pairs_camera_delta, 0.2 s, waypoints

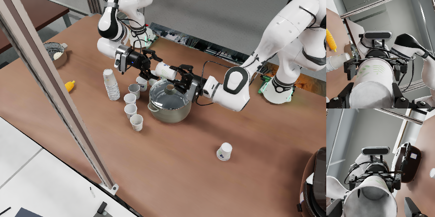R -14 -180 1039, 85 42 -31, -18 80 57, 89. L 35 -163 1023, -86 -41 31, 17 -80 -58, 56. Camera 1090, -1 -61 -80

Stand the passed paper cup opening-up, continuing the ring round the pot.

R: position x=+1 y=-4 z=+0 rotation rx=+0.0 ry=+0.1 rz=+0.0 grip=+1 | L: position x=+0 y=+0 z=+1 rotation rx=-0.1 ry=+0.2 rz=+0.0 grip=-40
